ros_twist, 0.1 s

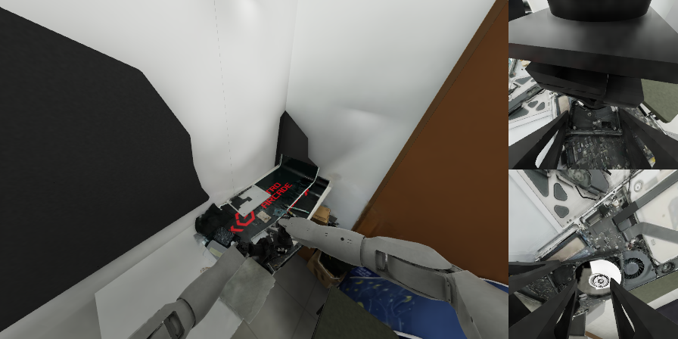R 588 -93 40, 0 1 -100, 4 -100 -1, 45. L 579 -51 34, 24 -85 -47, -96 -27 0, 70. Base. Camera 154 60 870, 83 0 -55, 0 -100 0

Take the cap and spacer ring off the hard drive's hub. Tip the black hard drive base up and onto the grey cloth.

right_twist: {linear: {x: 0.000, y: 0.000, z: 0.000}, angular: {x: -0.02, y: 0.01, z: 0.00}}
right_gripper: {position: 0.044}
left_twist: {linear: {x: 0.000, y: 0.000, z: 0.000}, angular: {x: 0.00, y: 0.00, z: 0.00}}
left_gripper: {position: 0.050}
cmd_vel: {linear: {x: 0.000, y: 0.000}, angular: {z: 0.00}}
